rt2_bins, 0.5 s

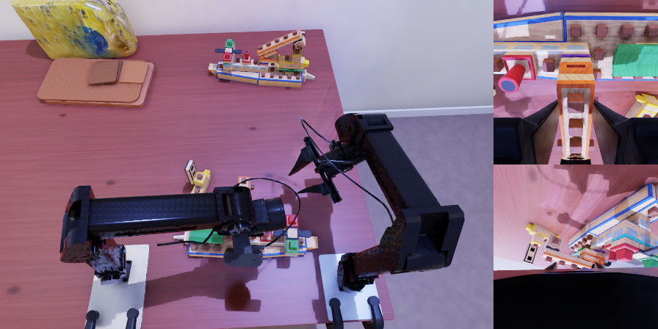R 208 -153 165, -19 71 -68, -90 -40 -17, 49. L 111 -19 127, 26 0 -97, 1 100 0, 31. Camera -110 -43 851, 47 2 -88, 4 -100 0

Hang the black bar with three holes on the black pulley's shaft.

0 128 128 128 128 128 128 113 127 129 129 129 127 128 112
